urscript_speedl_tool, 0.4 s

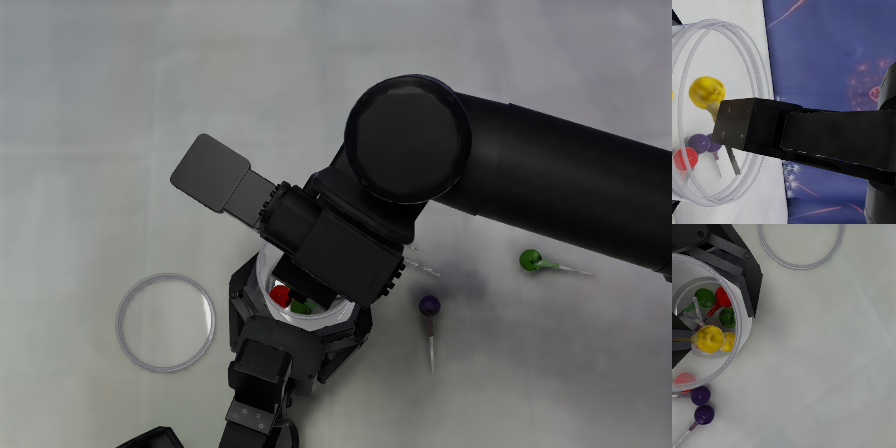R -14 754 193, -5 98 18, 54 -13 83, 2. L -20 811 201, 32 18 93, 94 0 -33, 99. Camera 862, 0 96 29, 100 0 0

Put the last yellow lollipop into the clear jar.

speedl(in_tool([0.005, -0.007, 0.045, 0.00, -0.11, -0.02]), a=5) # right
rq_move(232) # right
speedl(in_tool([0.000, 0.000, 0.000, 0.00, 0.00, 0.00]), a=5) # left
rq_move(65) # left
